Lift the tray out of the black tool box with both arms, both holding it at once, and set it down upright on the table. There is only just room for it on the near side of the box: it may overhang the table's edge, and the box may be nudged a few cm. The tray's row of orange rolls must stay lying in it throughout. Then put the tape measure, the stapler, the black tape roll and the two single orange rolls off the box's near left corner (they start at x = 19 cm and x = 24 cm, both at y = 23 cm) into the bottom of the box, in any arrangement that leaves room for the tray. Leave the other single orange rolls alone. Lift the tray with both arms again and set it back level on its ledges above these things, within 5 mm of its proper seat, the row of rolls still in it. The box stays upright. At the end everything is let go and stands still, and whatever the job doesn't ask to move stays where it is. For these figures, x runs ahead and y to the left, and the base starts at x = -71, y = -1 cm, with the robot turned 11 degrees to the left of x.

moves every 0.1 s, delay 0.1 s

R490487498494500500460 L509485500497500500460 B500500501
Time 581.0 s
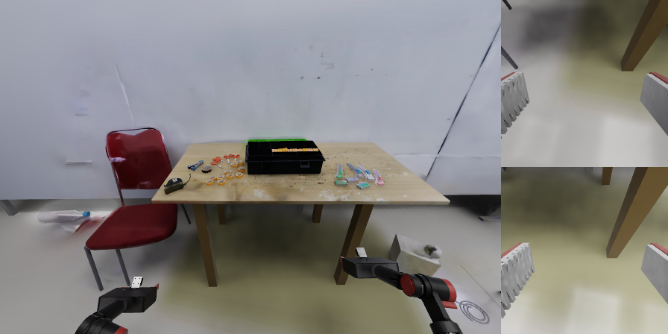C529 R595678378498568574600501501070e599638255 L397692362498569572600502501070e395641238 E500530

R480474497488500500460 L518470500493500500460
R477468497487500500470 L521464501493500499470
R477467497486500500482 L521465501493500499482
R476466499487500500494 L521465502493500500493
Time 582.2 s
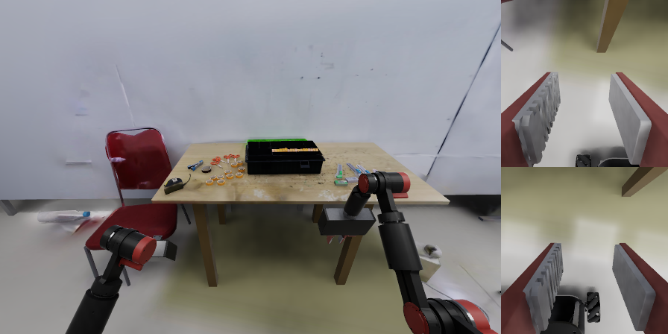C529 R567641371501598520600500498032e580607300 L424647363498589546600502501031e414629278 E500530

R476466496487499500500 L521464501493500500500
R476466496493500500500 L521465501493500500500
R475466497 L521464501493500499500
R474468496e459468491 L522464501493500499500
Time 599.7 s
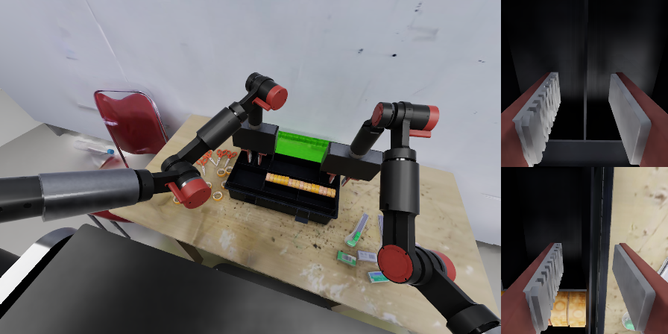C551 R570640346505599513595500470032e567597273 L503643370500600501595500470031e459590319 E518552

R500503500 L500504500
R500503500 L500504500
R500502500 L500503500
hold
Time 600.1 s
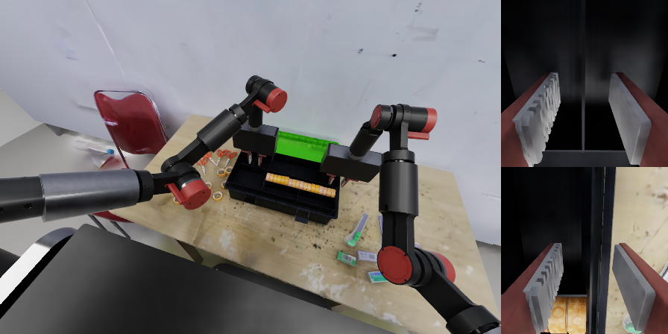C551 R570642346505599513595500470032e567597272 L503644370500600501595500470031e459591319 E518552

hold
hold
hold
R501500500500500500468 L500500500499500500469
R501500499500500500468 L500500500499500500469
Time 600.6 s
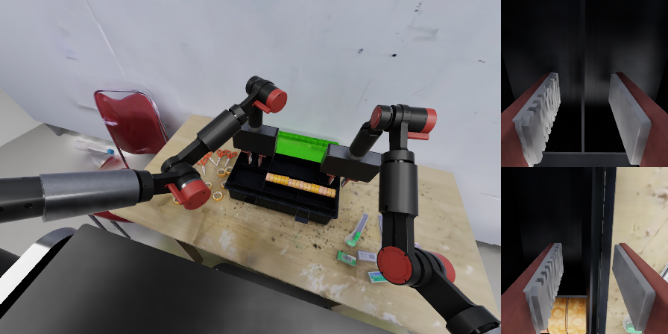C551 R570642346505599513595500470022e567597272 L502645370499600500595500470020e459591319 E518552

R501500499500500500479 L500499500500500500479
R501500500500500500491 L500499500500500500492
hold
hold
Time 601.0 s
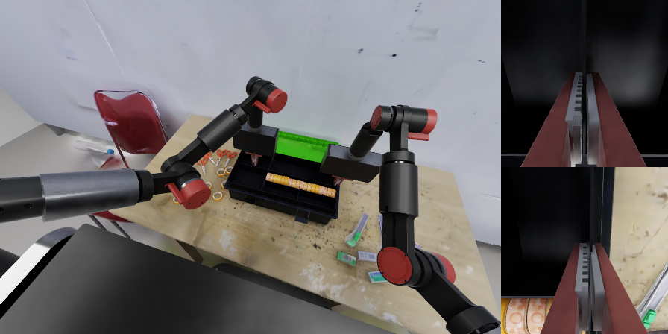C551 R570642346504599513595500470002e567597273 L503644370500600500595500470002e459590320 E518552

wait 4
R500492500 L500492500
R500484500 L500484500
R500481500 L500481500
R500482500 L500482500
R500490501 L500490501
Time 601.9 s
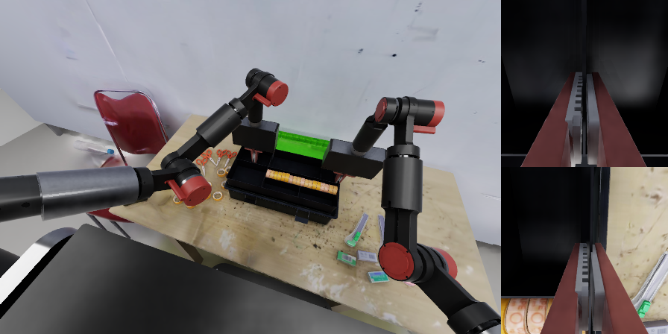C551 R570635346504599513595500469002e567595274 L502638370500600500595500469002e459588320 E518552

R501497501 L500497501
hold
hold
R498499494 L498499494
R496499488 L496499488
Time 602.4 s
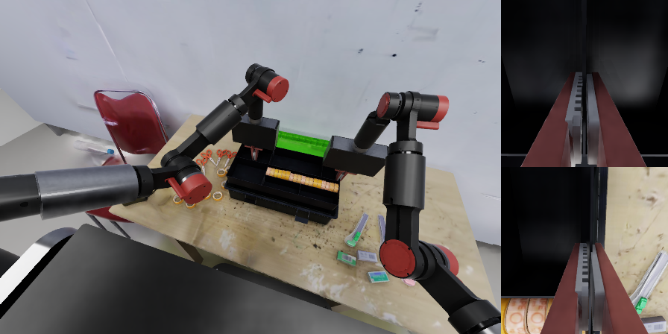C551 R570634345504599514595500470002e567595274 L502637369500600500595500470002e460588320 E518552

R495499487 L495500487
R496499488 L496500488
R496499488 L496500488
R496500487 L495500487
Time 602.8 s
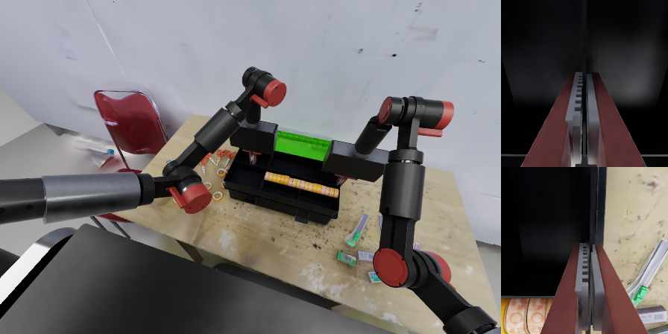C551 R568634339504599513595500470002e564598271 L501637363500600500595500470002e460594317 E518552

R496500487 L495500487
R496500487 L496500487
R495500487e502509494 L496500486
R495500487e503510495 L495501486
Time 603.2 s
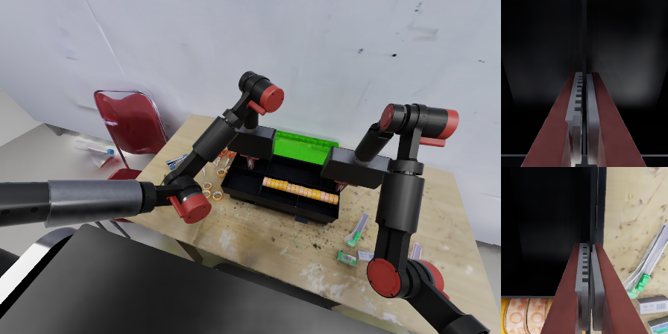C551 R566634333504599513595500470002e562602267 L498637357500600500595500469002e459599313 E518552

R496500487 L495501487
R497500490 L496501490e495508498
R497500490 L497500490e495507499
R496500488 L496499487
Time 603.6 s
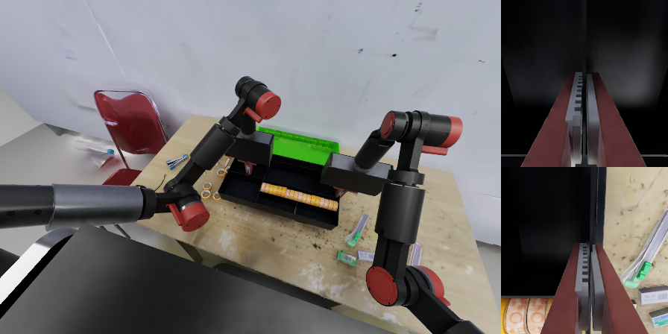C551 R565634329504599513595500470002e562604265 L497637353500600500595500470002e458602311 E518552

R496500487 L495500487
R496500487 L496501487
R496500487e504508495 L496500487
R495500487e506509495 L495500487
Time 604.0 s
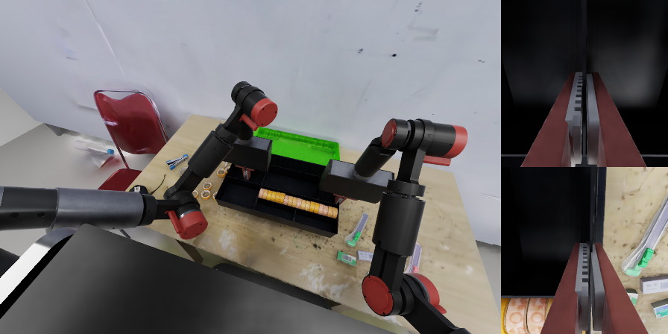C551 R563634323504599513595500470002e561607262 L495637347500600500595500470002e458605308 E518552

R496500487 L495500486
R497500489 L497500489
R497500490 L496500490
R496500488 L495500488e495507497
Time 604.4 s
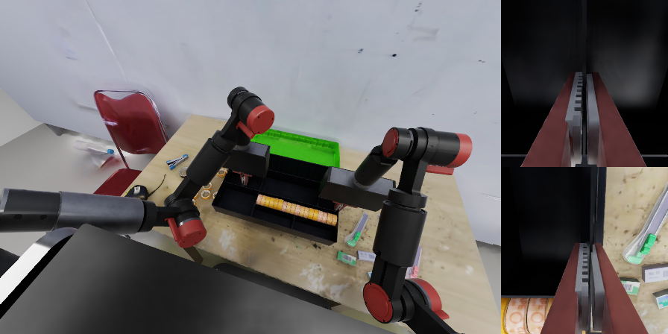C551 R561634318504599514595500470002e561610260 L494637342500600500595500470002e458608305 E518552

R496499487 L496500487e495507497
R496499487 L496500487
R495500487 L495500487
R496500487e502506494 L495501487
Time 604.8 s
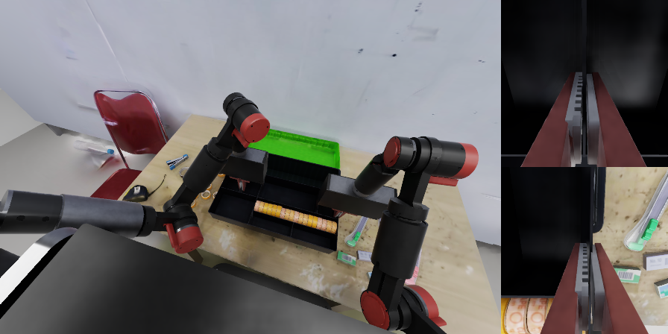C551 R560634312504599513595500470002e560612257 L492636336500600500595500470002e457611303 E518552

R496500487e503506495 L496501487
R497500490 L497500489
R497500489 L496500489
R496500487 L496500488
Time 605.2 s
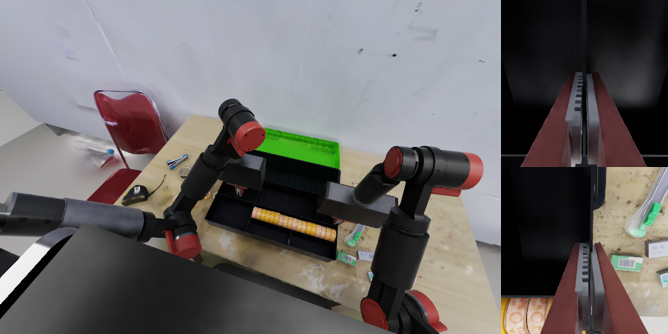C551 R558634307504599514595500470002e560614254 L490636331500600500595500470002e456614300 E518552

R496500487 L495500487e495505497
R496500487 L495500487e495505498
R496500487 L496500487
R495500487 L496500487
